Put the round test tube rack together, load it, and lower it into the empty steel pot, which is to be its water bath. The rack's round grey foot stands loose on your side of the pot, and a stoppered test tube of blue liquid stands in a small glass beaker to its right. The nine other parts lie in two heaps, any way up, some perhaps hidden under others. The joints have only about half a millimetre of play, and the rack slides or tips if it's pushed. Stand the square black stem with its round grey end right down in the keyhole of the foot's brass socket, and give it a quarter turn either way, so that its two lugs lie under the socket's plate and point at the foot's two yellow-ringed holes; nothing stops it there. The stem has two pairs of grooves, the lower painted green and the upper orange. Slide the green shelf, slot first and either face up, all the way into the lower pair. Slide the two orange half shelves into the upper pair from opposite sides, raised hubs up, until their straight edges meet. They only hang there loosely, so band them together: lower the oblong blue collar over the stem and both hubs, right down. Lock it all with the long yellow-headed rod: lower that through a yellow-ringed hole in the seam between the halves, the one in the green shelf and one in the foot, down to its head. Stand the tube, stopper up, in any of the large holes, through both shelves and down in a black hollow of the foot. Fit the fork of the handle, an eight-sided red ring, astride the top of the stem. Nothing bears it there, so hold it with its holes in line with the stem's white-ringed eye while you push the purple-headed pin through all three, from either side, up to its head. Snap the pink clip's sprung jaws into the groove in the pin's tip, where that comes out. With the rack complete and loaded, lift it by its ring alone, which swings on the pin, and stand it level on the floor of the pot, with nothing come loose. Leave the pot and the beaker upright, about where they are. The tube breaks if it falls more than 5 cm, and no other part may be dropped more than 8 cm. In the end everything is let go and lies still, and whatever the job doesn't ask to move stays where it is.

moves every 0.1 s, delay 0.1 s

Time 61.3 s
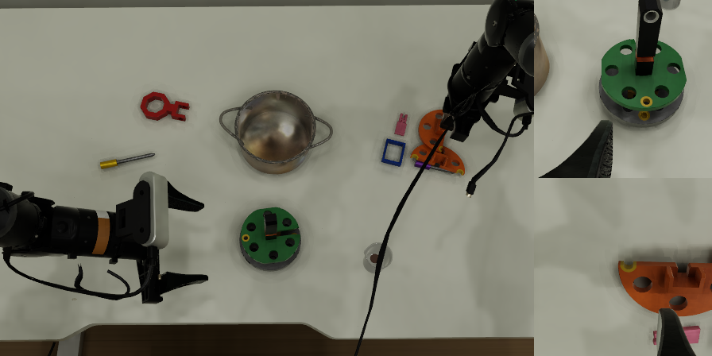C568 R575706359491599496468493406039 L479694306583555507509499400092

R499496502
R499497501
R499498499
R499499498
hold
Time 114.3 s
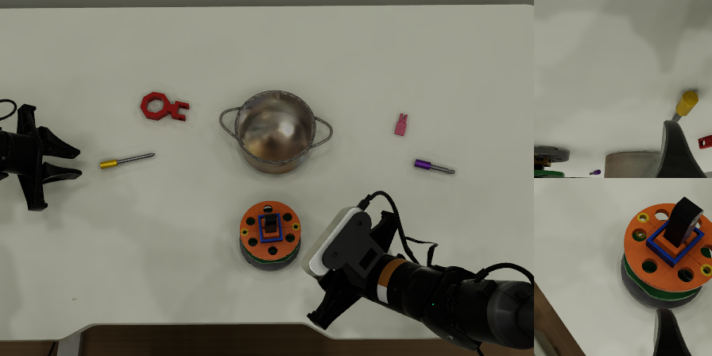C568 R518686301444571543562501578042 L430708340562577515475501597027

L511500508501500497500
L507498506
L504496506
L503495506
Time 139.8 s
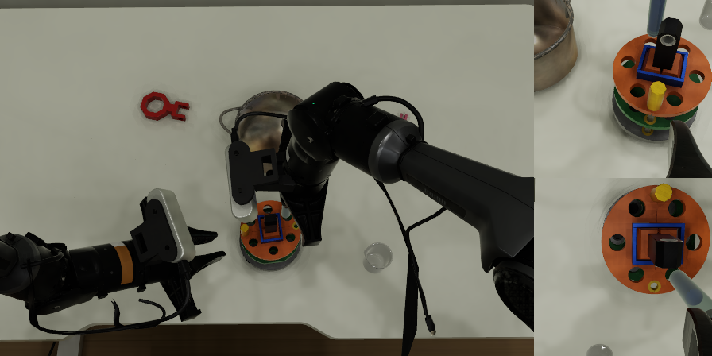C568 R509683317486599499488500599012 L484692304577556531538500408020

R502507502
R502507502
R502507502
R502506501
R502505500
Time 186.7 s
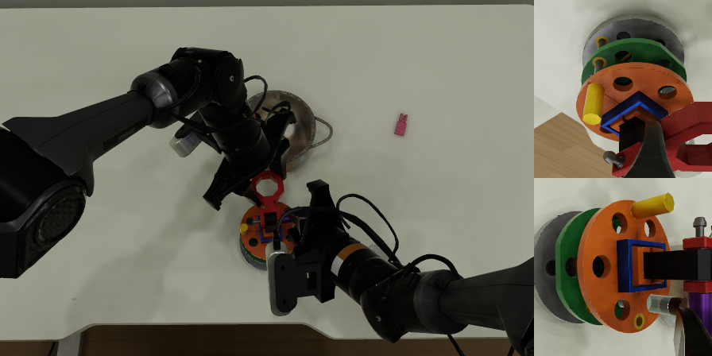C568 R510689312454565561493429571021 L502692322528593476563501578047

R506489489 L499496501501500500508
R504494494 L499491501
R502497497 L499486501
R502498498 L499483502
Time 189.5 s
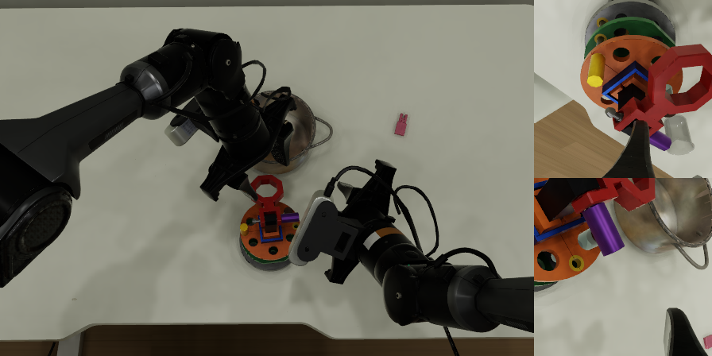C568 R526685321475567570544444570031 L502683323528593477562500578057

R539518540488547521500 L498498497504506500500
R538524540489547521500 L497495494508511500500
R535529541490547521500 L494492488515521500500
R534532542491548522500 L492492485520527500500
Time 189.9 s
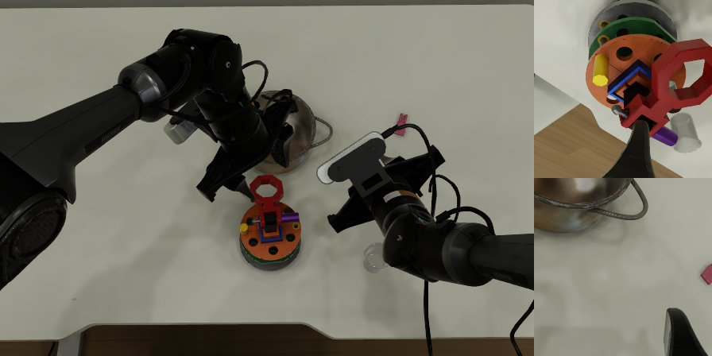C568 R540690334497572569585466539031 L501681321527594479568497573057

R531532542494545521500 L490491483525533500500
R529532541495543521500 L489490483527537500500
R524529536497536517500 L488489482528539500500
R519526532498530515500 L488489483528540501500
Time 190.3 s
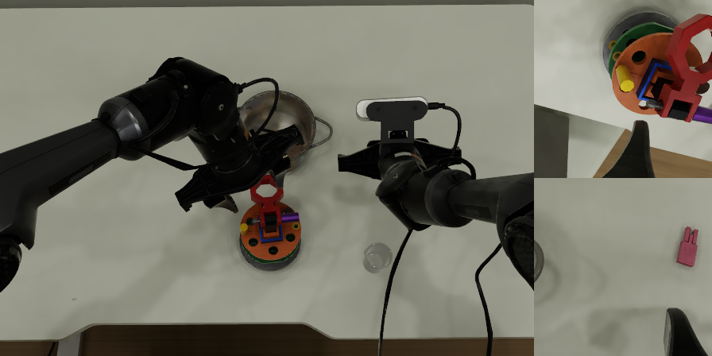C568 R551699346513577562599488493031 L497677314523597494589481541057

R514523525499520510500 L488489482528541501500
R510521521500513507500 L489489482528541501500
R507518516500507504500 L489490482527542501500
R505516513500504502500 L490490482527542502500
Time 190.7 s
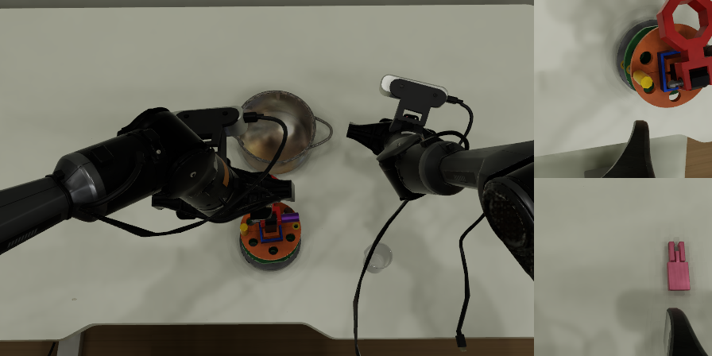C568 R556706354519579558595499470031 L492673308525596512597476491057

R503511509 L491492482527541502500
R501507506 L492492481526540502500
R500504504 L494494483523535501500
R500504504 L495495485521532501500
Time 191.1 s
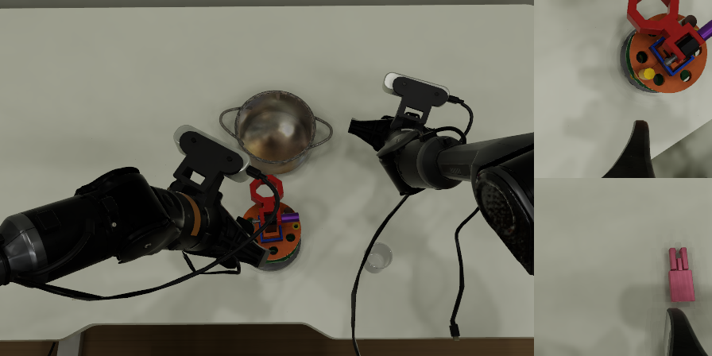C568 R557708356519579558595500468031 L487670302532591525582487445057

R500504503 L497497489516524501500
R501504503 L499498491512518500500
R501503502 L501499495507510500500
R501501502 L501500498504506499500
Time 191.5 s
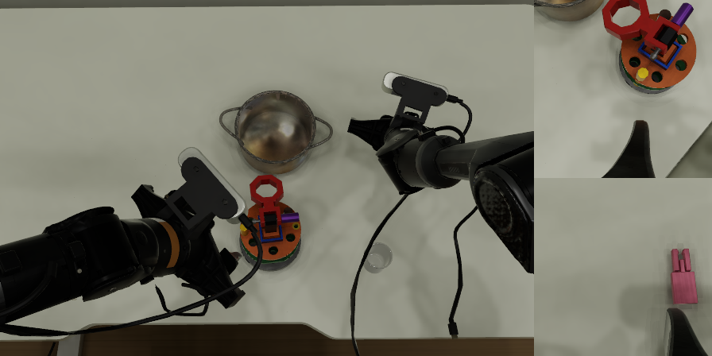C568 R557709356519579558595500468031 L485669299538587531565498424057

L502500500502503499500
L502501500
L502501501
L502501501
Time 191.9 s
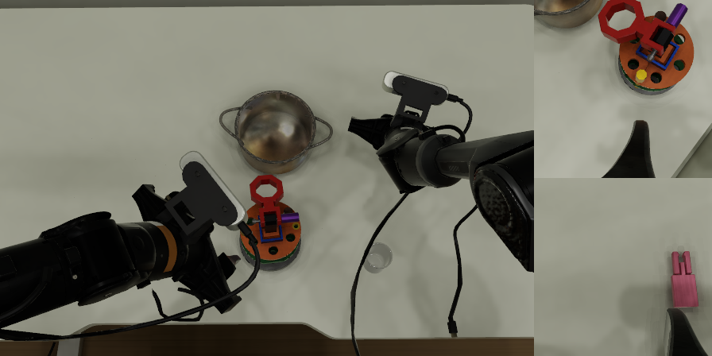C568 R557709357519579558595501468031 L485668299539586531562500422057

L501501500
hold
hold
hold
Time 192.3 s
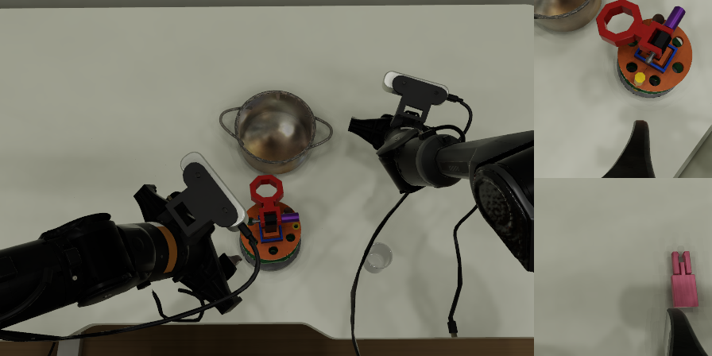C568 R557709357519579558595501468031 L486669299540586531562500421057

hold
R501505503
R502509507
R503514511500499500500
R503516513
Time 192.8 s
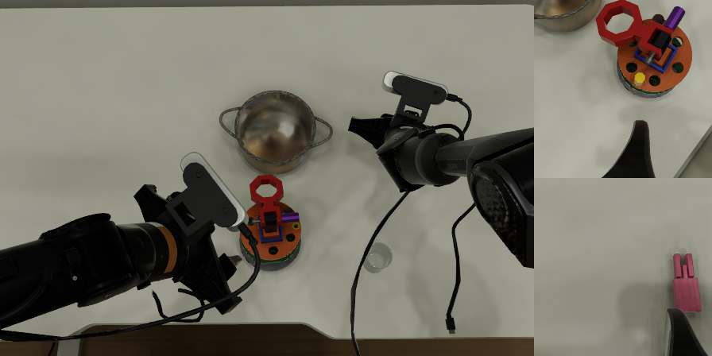C568 R557711358519579558595500468031 L486669299540586531562500421057

R503516513
R502515512
R502512509
R501509507
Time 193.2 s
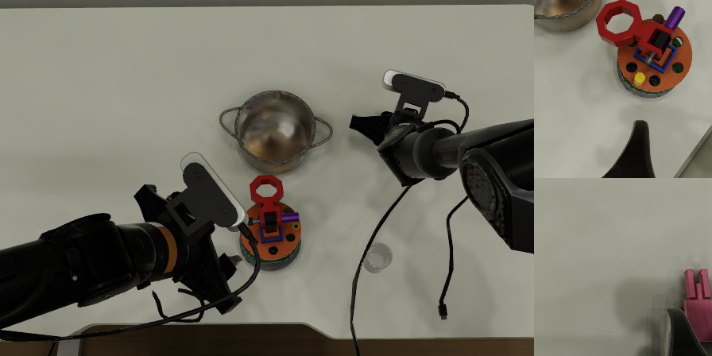C568 R558717362519580558595500469031 L486669299540586531562500421057

R501505504
R500501502
R500500501501499500494
R500499501501499500494
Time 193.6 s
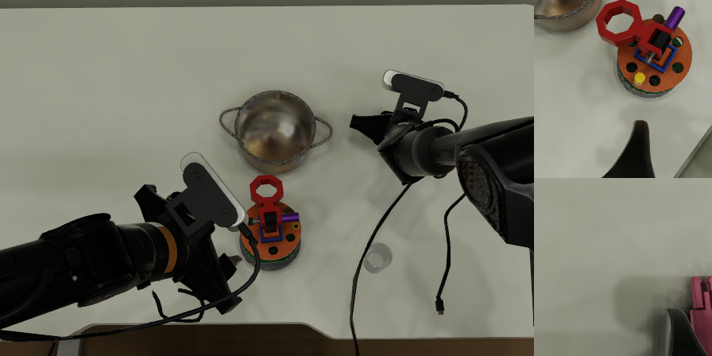C568 R559718363519580558595500469030 L486669299540586531562500421057

R500500501501500500488
R500500499500500500488
R501500499500500500488
R501500499500500500490
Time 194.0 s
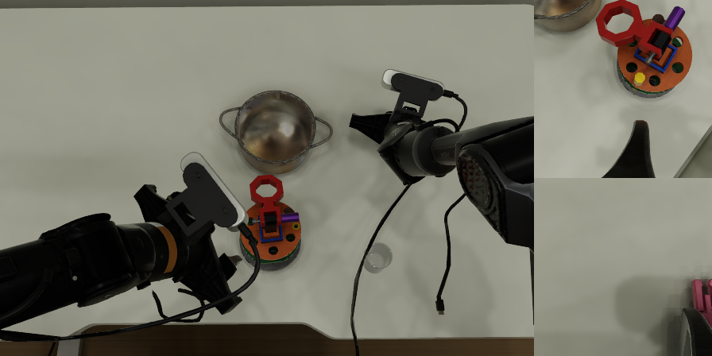C568 R559718363518579558595501470016 L486669299540586531562500421057

R501500499500500500491
R501500499500500499492
R500500499500500499495
R501500499500500499504
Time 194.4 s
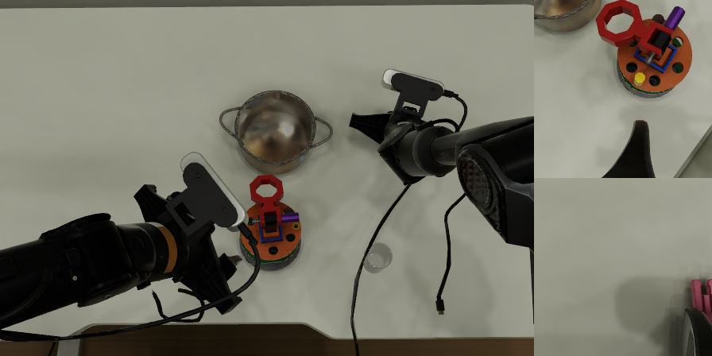C568 R559718364518579559595501470015 L486669299540586531562500421057

R501498499
R500495499
R500489499
R500484499
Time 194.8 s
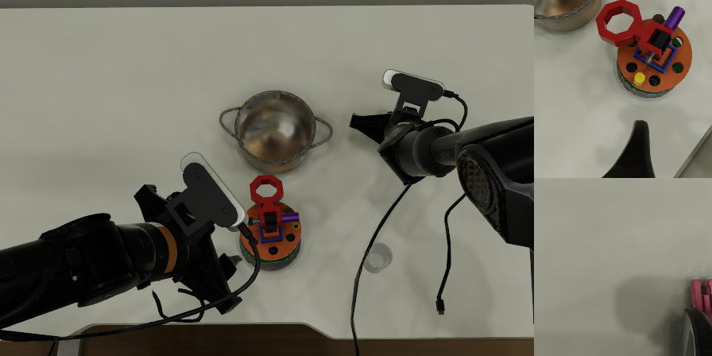C568 R559718363518579558595500470015 L486669299540586531562500421057

R498478500
R497474501
R496475501
R496478500
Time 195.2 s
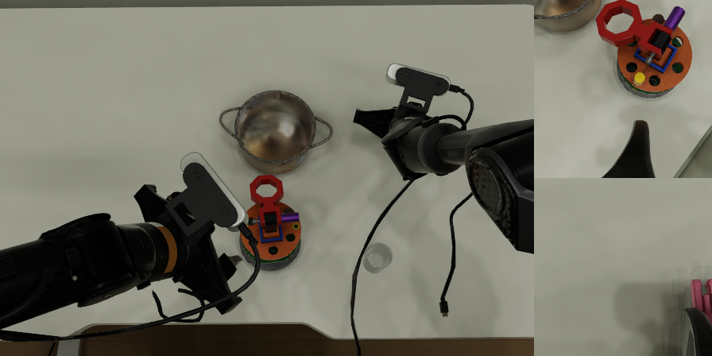C568 R560713363520579558595499469015 L486669299540586531562500421057

R496485500
R496491500
R495494500
R495495501
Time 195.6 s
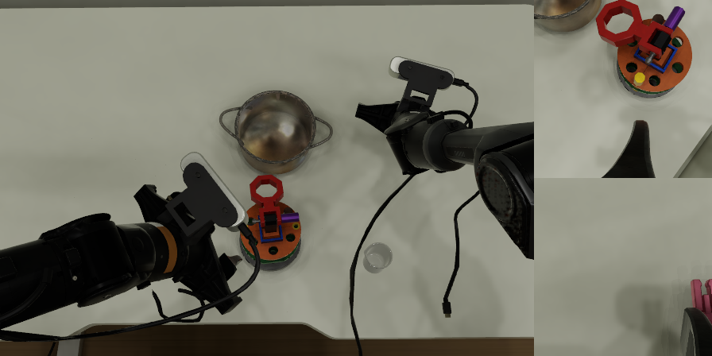C568 R560709363520579558595499468015 L486669299540586531562500421058

R496496501
R497497501
R498498501
R498499501
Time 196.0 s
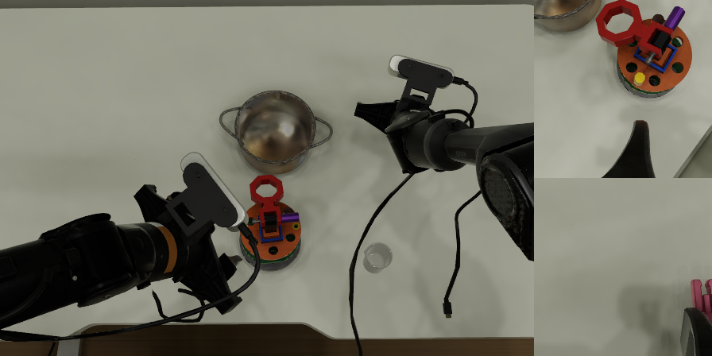C568 R559708363519579558595500469015 L486669299540586531562500421058

hold
hold
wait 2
R492495500500502507500
R483491499500504514500
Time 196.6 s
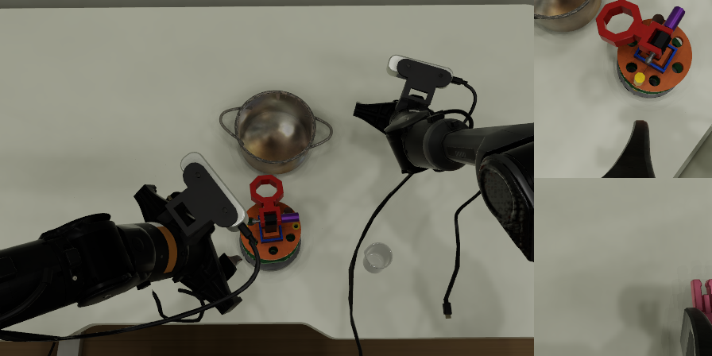C568 R559708363518579558595500469015 L486669299540586531562500421058

R467482496499507525500
R456475492498509534500
R444469487495511542500
R438466481492513546500
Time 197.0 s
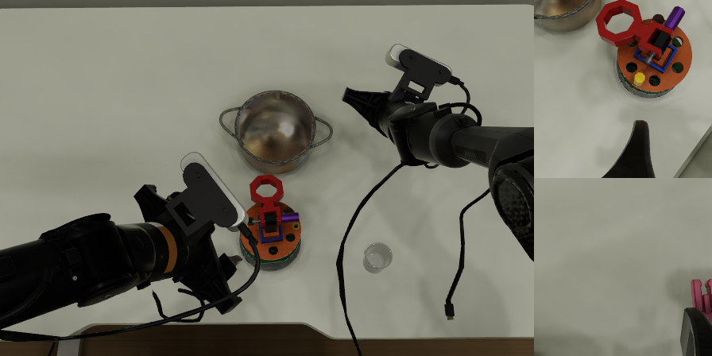C568 R548702362501582558589526463015 L486669299540586531562500421058

R439468475489512546500
R457479478488509532500
R457479474484508532500
R455479465477508532500
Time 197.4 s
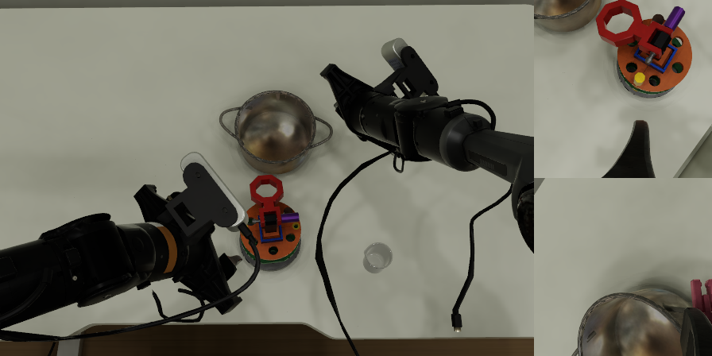C568 R531692357471579554563558449015 L486669299540586531562500421058

R448477454470508536500
R450480445465507535500
R454483441461507533500
R462487436457507528500
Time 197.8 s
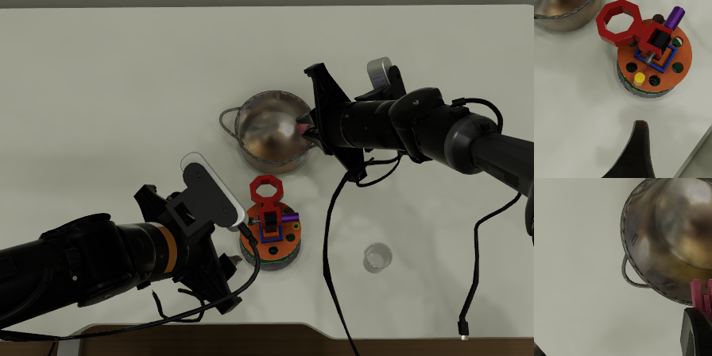C568 R514685344445576535534559427015 L486669299540586531562500421058

R468490433454507524500
R475492437456506518500
R481493441459504514500
R487496454467503510500
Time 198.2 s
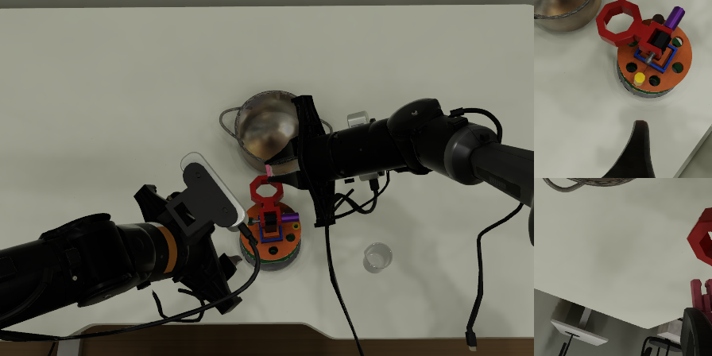C568 R503681325427568507515527405015 L486669299540586531562500421058

R492499464474502507500
R496505476482502504500
R498510484487502502500
R499515490492501501500
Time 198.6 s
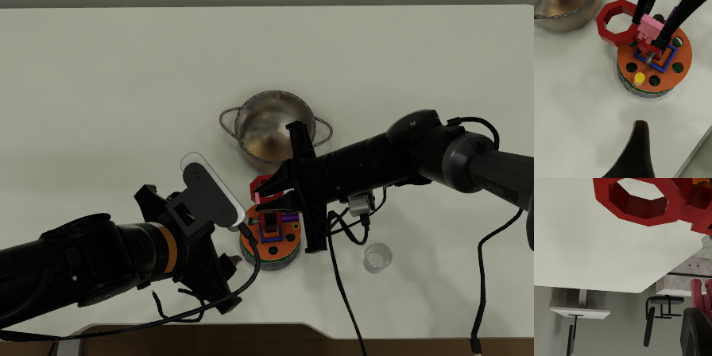C568 R500680315421562494512505401015 L486669299540586531562500421058

R500517493494501500500
R500514494496500500500
R500510495496500500500
R500508495496500500500
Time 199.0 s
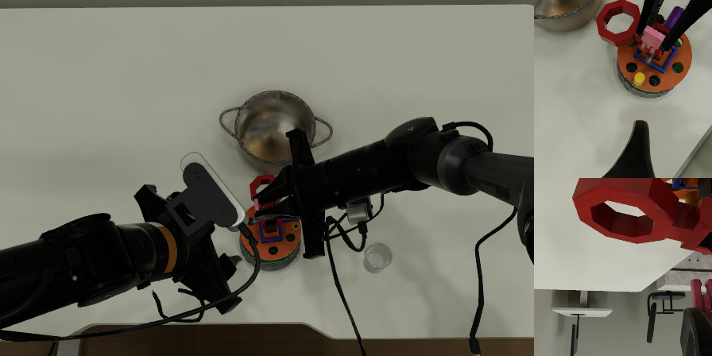C568 R500683314421561493511502401015 L486669299540586531562500421058

R501507495496500499500
R501506495497500499500
R501506496497500500500
R501506496
R500504497
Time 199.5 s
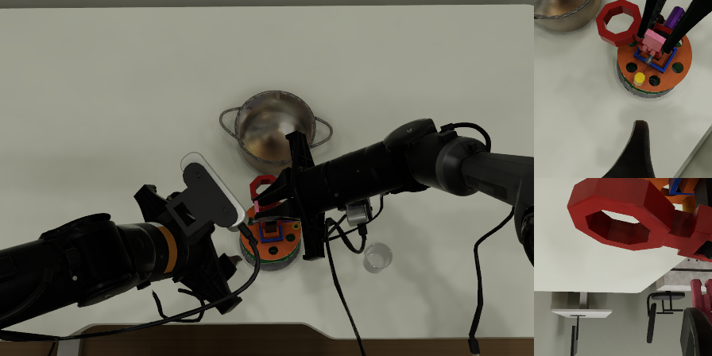C568 R500684313421561492511500401015 L486669299540586531562500421058

hold
hold
hold
R500501500
R500503499
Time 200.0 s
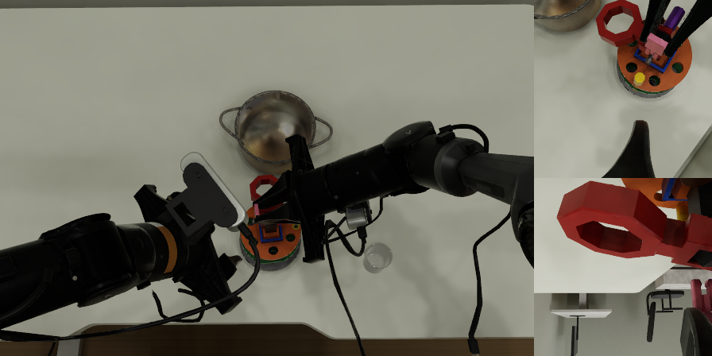C568 R500684313421560491511499401015 L486669299540586531562500421058

R500504499
R501505500
R501504500
R502504501
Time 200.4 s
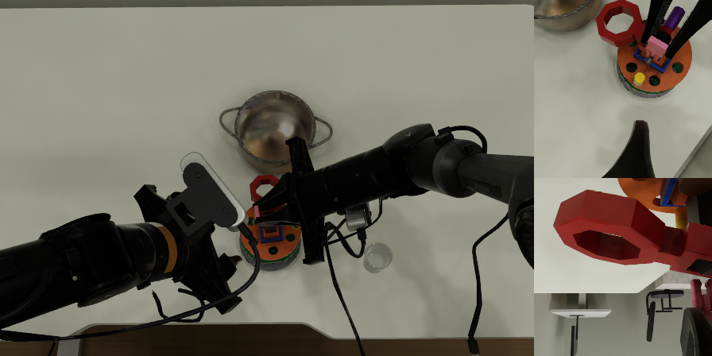C568 R500686312421560491511499401015 L486669299540586531562500421058

R502503501
R502503501
R501502501
hold
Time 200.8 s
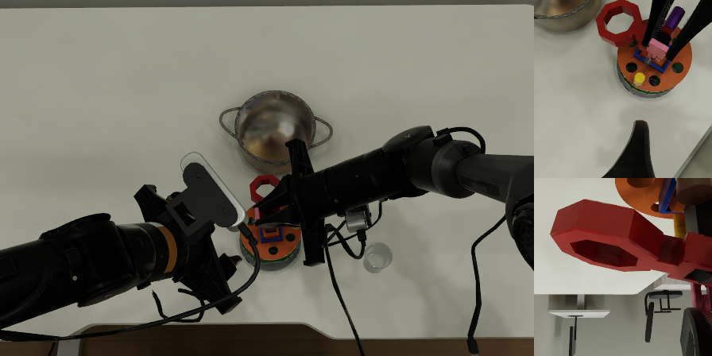C568 R500686312421560490511499401015 L486669299540586531562500421058

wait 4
R500499501
R499498501
R499498501
R499497502500501499500
R500498502
R501499502
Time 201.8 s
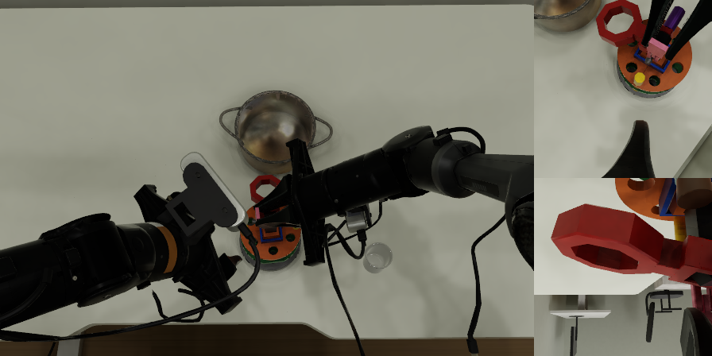C568 R500687312421560490511498401015 L486669299540586531562500421058

R501500502
R501501502
R501501502
R501500502
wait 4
R500501501
R500502501
R500504501
R500505501
R500506500
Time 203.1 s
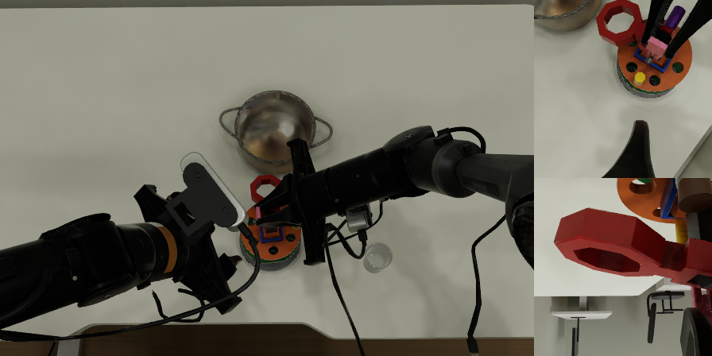C568 R500687312421561491510499401015 L486669299540586531562500421058

R500507500
R500507500
R500508500
R500507499
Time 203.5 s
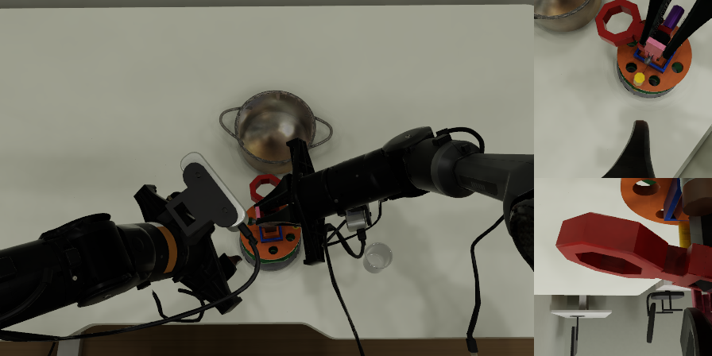C568 R500688313421560491511500401015 L486669299540586531562500421058

R501507499
R500505499
R500503499
R500503500
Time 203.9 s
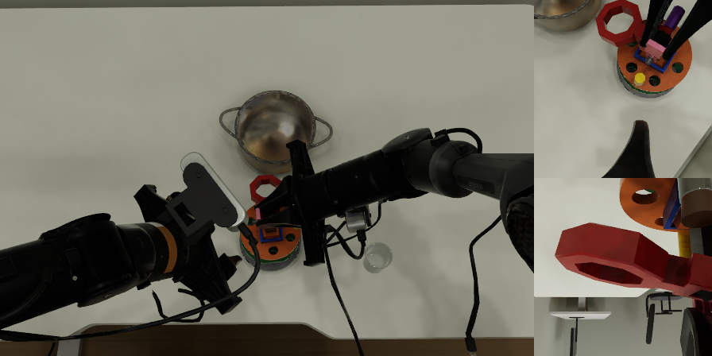C568 R500689313421561491511499401015 L486669299540586531562500421058

R500503500
R500503499
R501502499
R501502499
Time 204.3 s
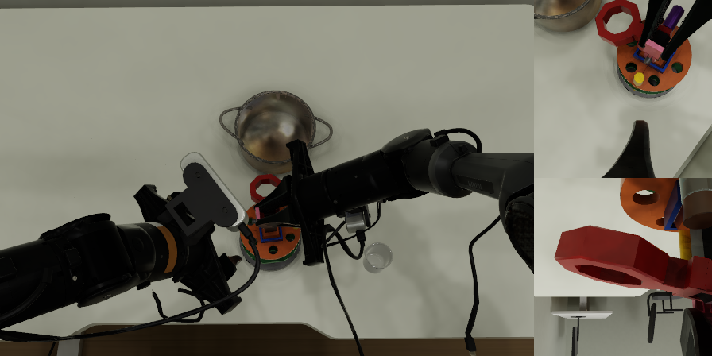C568 R500689313421560491510499401015 L486669299540586531562500421058

R501502499
R501502499
R501502499
R501502499
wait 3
R500501499500500499514
R500501499500500499510
R500500500500500499505
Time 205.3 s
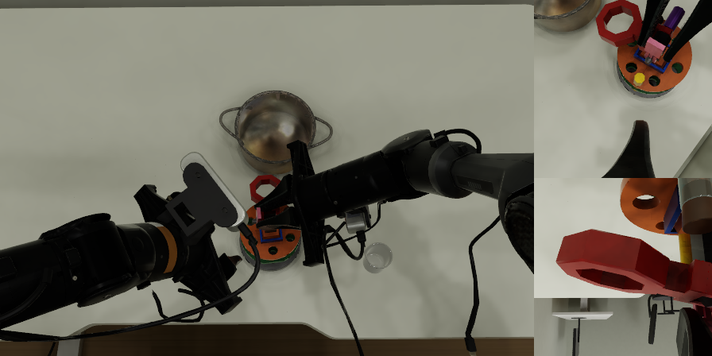C568 R500689313421561492510499400022 L486669299540586531562500421058

R500498501
R499498501
R499498501
R502495501
R505493502
R511488503501500501500
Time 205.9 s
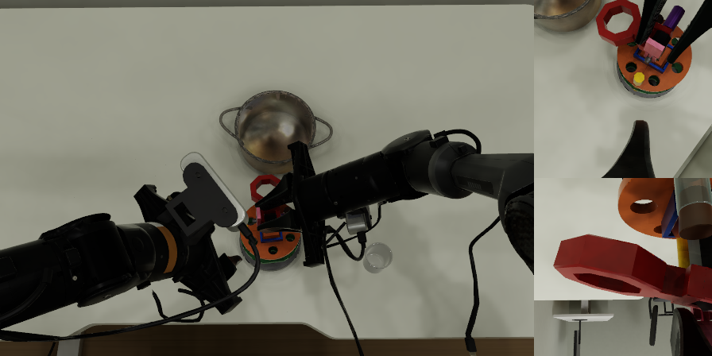C568 R500690313422561491510498400025 L486669299540586531562500421058

R516484504
R514478501505493501500 L494498505501498499500
R509472498509486500500 L488496510501496497500
R498471494515476498537 L477492518503493495500
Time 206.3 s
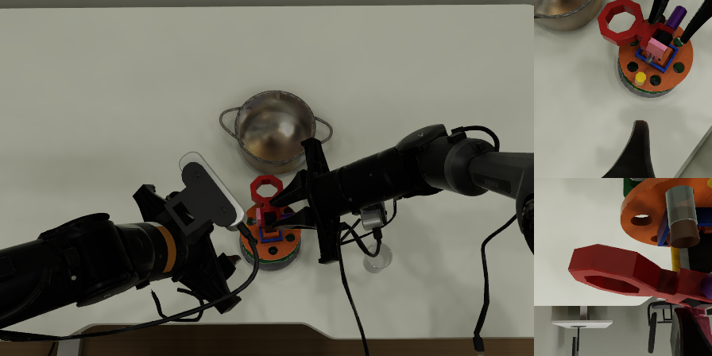C568 R506688313424564491512500401025 L485669300540586532563500422058

R490471493521469496537 L470488523505491493500
R487475494525463493524 L464484527508489492500
R487477494528459490505 L460483528509488491500
R490483499529459487500 L464484524509489492500
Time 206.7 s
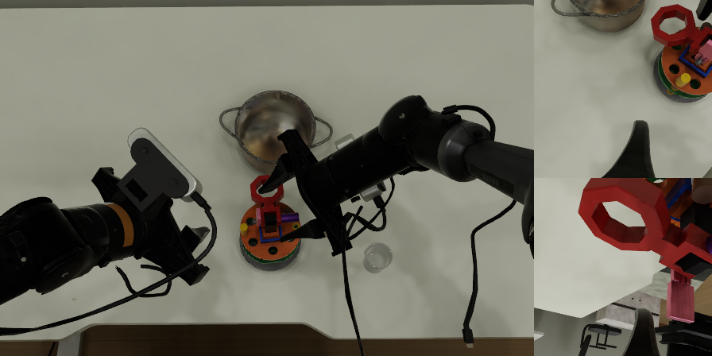C568 R504683312435574482545518413061 L474665307542581541571498430058

R493487503529459485500 L469486520509491494500
R496492508529460482500 L479490513507494496500
R498496511529461480500 L486493510505496498500
R500502515528463478500 L493495506503498499500
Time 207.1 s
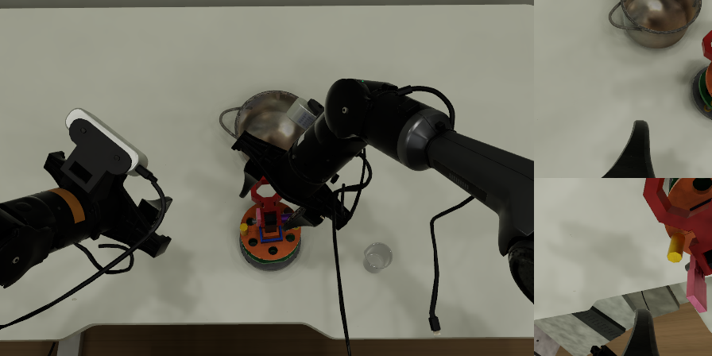C568 R502681315459590484582529450061 L464662313542575551579499438058

R502504518527465476500 L497496503
R502504520525469478500 L500497502
R501503520523473480500 L501498501
R500504517517480485500 L501498501
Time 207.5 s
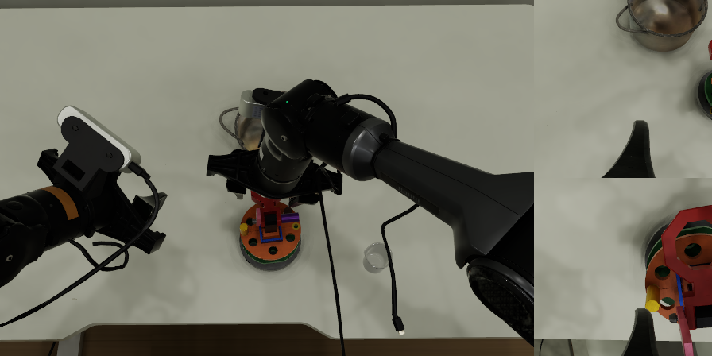C568 R502683321487599502599514493061 L463661314541574552579499439058

R499506514513486489500 L500498501
R500507510507493494500 L500498501
R499507506504497497500
R498503504
